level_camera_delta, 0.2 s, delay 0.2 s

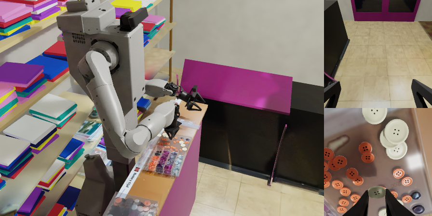R 58 1253 1527, -1 100 0, 64 0 77, 21. L 247 1151 1707, 87 36 -33, -35 -1 -94, 89. Camera 1294, 0 56 83, 100 0 0

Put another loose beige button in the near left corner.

R454500521500511500489
